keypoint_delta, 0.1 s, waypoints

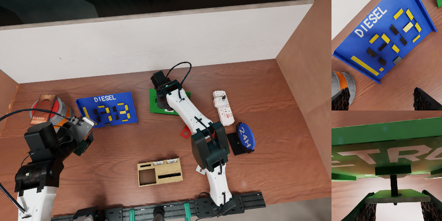R 3 767 413, 3 95 30, 99 1 -13, 43. L -319 616 232, 8 67 74, 79 41 -46, 58. Camera 878, -2 89 45, 100 2 0

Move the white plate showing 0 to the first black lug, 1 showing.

R498457454490499485469502506 L507488489564498444579513494
